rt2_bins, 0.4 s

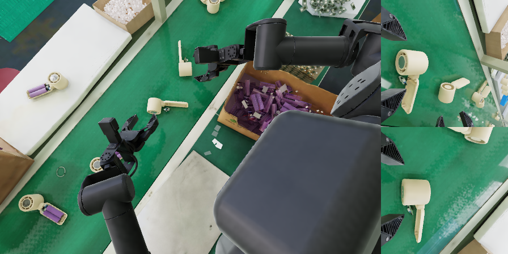R 461 -279 85, 57 20 -79, 70 -63 34, 78. L 450 2 82, 39 -76 -53, -71 -61 35, 78. Camera 164 58 851, 17 -18 -97, -72 -70 0

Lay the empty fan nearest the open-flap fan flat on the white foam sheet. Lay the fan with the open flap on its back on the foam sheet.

0 138 130 112 128 127 126 70 135 113 113 128 128 127 72
